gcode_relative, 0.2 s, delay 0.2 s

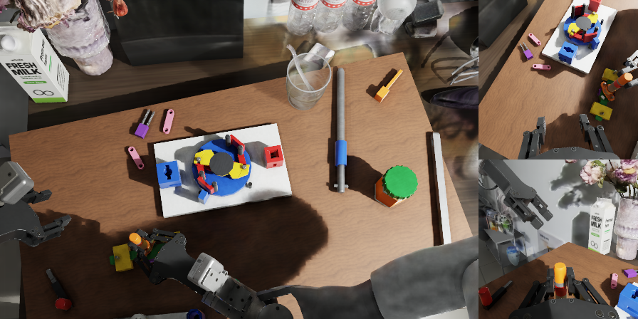R 348 147 197, 69 72 5, 72 -69 0, 16. L 420 264 237, 32 -59 -74, -88 -47 -1, 47. Camera 169 19 1042, 31 -7 -95, -23 -97 0

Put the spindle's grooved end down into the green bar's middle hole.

T1 G91 G1 X0.3 Y-0.9 Z-3.2 A0.0 B0.0 C0.0 S0.9
T2 G91 G1 X0.0 Y0.0 Z0.0 A0.0 B0.0 C0.0 S45.9
